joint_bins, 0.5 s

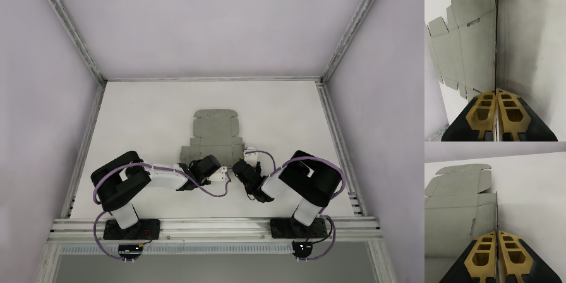R joints 51 99 19 37 40 35, 279 -129 26, 86 3 -52, 0 -100 -6, 1. L joints -58 98 41 -1 -22 41, 242 35 23, 57 -20 -79, -81 -1 -58, 1. Camera -157 11 955, 49 0 -87, -1 -100 0

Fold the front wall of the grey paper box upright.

114 117 117 145 109 111 63 128 128 128 128 128 128 0
